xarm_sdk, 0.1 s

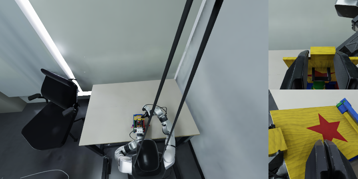R 359 -18 180, 6 74 -67, 75 -48 -45, 0. L 320 12 208, 97 -8 25, -8 -100 0, 28. Camera -77 75 1094, 65 -4 -76, -9 -100 -2
right.set_servo_cartesian([358.6, -17.9, 179.5, -146.0, -35.9, 36.1])
right.set_gripper_position(0)
left.set_servo_cartesian([320.2, 12.1, 207.9, 0.1, -75.5, 175.3])
left.set_gripper_position(288)

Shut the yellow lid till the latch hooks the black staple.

right.set_servo_cartesian([358.4, -15.9, 183.3, -144.9, -36.5, 35.3])
left.set_servo_cartesian([320.2, 12.1, 207.9, 0.0, -75.5, 175.3])
left.set_gripper_position(255)
